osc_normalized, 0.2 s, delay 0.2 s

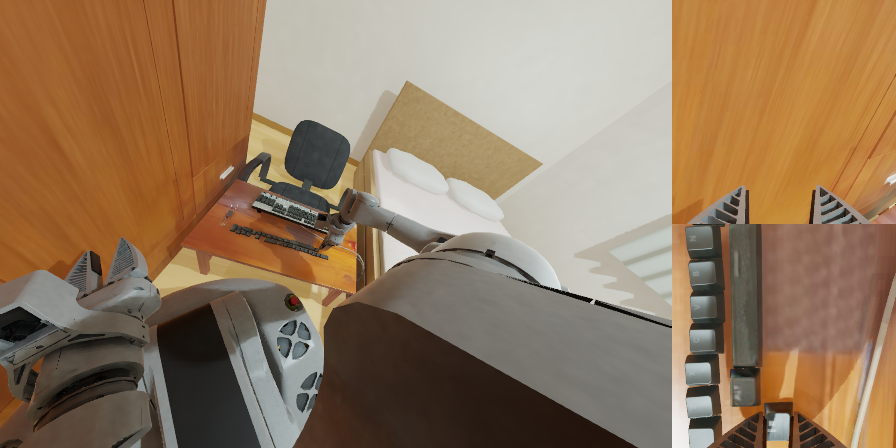R 312 -509 18, 10 -9 -99, 74 -66 14, 13. L 341 67 285, 93 -2 -36, 10 -95 30, 35. Base. Head -43 54. Camera 43 -22 687, 37 -64 -67, -56 -73 40

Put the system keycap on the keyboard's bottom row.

[0.005, -0.005, 0.018, 0.004, 0.000, 0.001, 0.83, 0.000, 0.000, 0.000, 0.000, 0.000, 0.000, 0.40, 0.000, 0.000, 0.000, 0.000, 0.000]
